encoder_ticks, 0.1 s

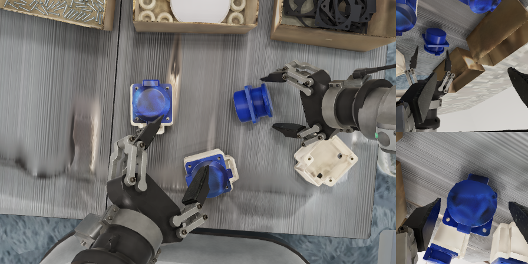R joints -10 79 -131 42 -136 -28 -4, 348 -94 43, 0 52 -85, -88 -40 -25, 76. L joints 32 -55 82 -97 130 -9 56, 279 31 202, 64 -29 -72, 65 71 29, 77. Camera 310 37 712, -3 -4 -100, 12 -99 4
1930,2948,553,2525,505,1735,2007,76,2415,1418,2977,942,3524,1942,2691,77

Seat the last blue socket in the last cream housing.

1914,2932,613,2509,460,1744,2030,38,2415,1418,2977,942,3524,1942,2691,77
